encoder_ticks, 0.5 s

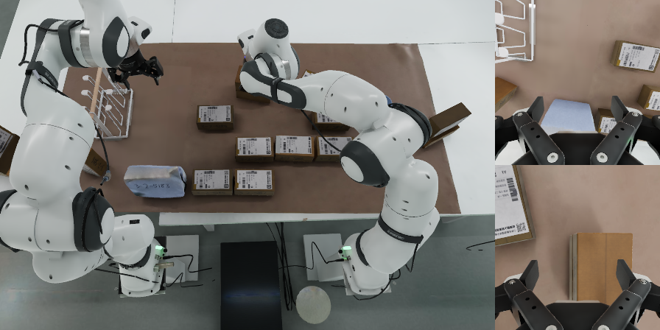R joints 38 23 -7 -94 11 139 -51, 608 29 155, 22 29 -93, 96 -21 16, 88. L joints 7 -20 -17 -114 -6 97 -14, 460 344 318, -1 0 -100, 16 -99 0, 88. Camera -140 10 1135, 37 1 -93, -1 -100 -1
2484,2306,1970,974,2168,3626,1469,88,2129,1823,1857,751,1978,3155,1892,88

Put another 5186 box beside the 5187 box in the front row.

2484,2271,1930,904,2120,3692,1507,88,2129,1823,1857,751,1978,3155,1892,88
